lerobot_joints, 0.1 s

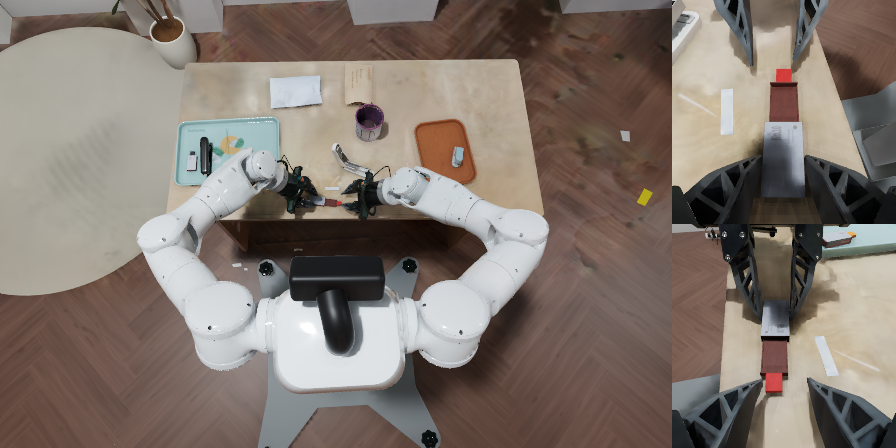R joints -29 -43 -7 -88 46 8 28, 404 -28 26, 13 72 -68, 99 -16 1, 34. L joints 36 -48 -10 -75 -20 7 -58, 411 75 12, -9 -59 -80, -99 15 0, 30. Camera -39 -3 1189, 30 0 -95, -1 -100 -1
{"right_j1.pos": -29.3, "right_j2.pos": -42.9, "right_j3.pos": -7.1, "right_j4.pos": -88.2, "right_j5.pos": 46.1, "right_j6.pos": 8.3, "right_j7.pos": 27.8, "right_grip.pos": 43, "left_j1.pos": 36.0, "left_j2.pos": -48.4, "left_j3.pos": -10.5, "left_j4.pos": -75.1, "left_j5.pos": -19.9, "left_j6.pos": 7.1, "left_j7.pos": -57.5, "left_grip.pos": 38}

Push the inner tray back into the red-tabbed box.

{"right_j1.pos": -31.8, "right_j2.pos": -45.2, "right_j3.pos": -6.3, "right_j4.pos": -86.4, "right_j5.pos": 45.1, "right_j6.pos": 7.8, "right_j7.pos": 27.3, "right_grip.pos": 41, "left_j1.pos": 36.1, "left_j2.pos": -48.4, "left_j3.pos": -10.4, "left_j4.pos": -75.0, "left_j5.pos": -19.9, "left_j6.pos": 7.3, "left_j7.pos": -57.4, "left_grip.pos": 26}
